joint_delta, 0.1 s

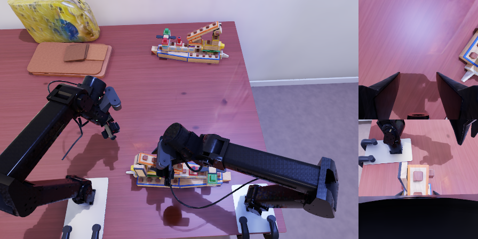R joints 67 76 59 -30 -15 -15, 98 50 170, 2 71 -71, 100 -2 0, 51. L joints -17 75 65 -69 11 40, 227 207 156, 14 -22 -96, -83 -55 1, 49. Camera -110 -43 851, 47 2 -88, 4 -100 0

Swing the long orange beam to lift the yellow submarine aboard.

R499496504498494503501 L500500500500500500501
